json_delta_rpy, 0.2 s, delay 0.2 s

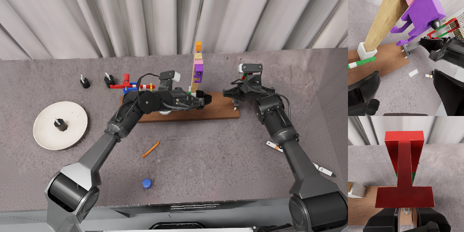R 462 -234 149, 74 2 -67, 2 -100 -1, 14. L 394 -71 180, 35 -72 -59, -41 -69 60, 89. Camera 2 9 852, 45 -1 -89, -3 -100 0

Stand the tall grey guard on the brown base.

{"right": {"position": {"x": -0.1, "y": -0.4, "z": 0.0}, "grip": 0.00}}
